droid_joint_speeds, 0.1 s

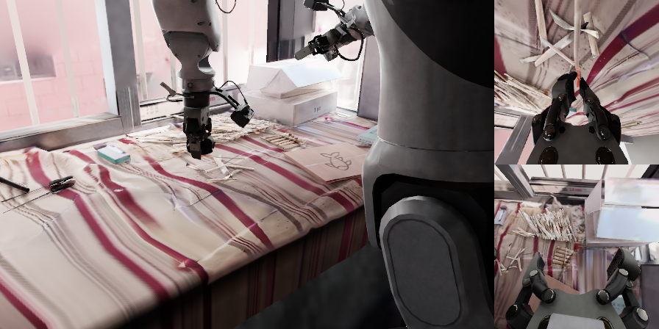R joints -89 -80 94 -127 -76 -3 63, 459 -243 224, 82 13 -56, 14 -99 -3, 121. L joints -13 -78 53 -76 67 -40 0, 426 148 51, 1 0 -100, -63 77 0, 4. Camera -286 621 397, 69 -60 -40, -65 -76 1

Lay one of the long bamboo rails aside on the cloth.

[0.00, 0.00, 0.00, 0.00, 0.00, 0.00, 0.00, 0.00, -0.05, 0.05, -0.03, -0.37, -0.17, 0.08, -0.32, 1.00]
